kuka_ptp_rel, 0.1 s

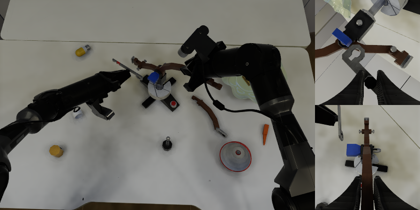R joints 17 116 -114 26 64 -46, 457 -61 266, 33 53 -78, 85 -53 0, 12. L joints -9 109 -63 68 -39 91, 468 111 180, 63 -69 -35, 37 67 -64, 12. Camera 106 -16 863, 38 3 -93, 9 -100 0

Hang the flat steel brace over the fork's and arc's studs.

R: GRIP(0.0)
L: PTP_REL {A1 -0.38, A2 1.10, A3 -0.79, A4 -0.22, A5 -0.09, A6 -0.20}
L: GRIP(0.0)
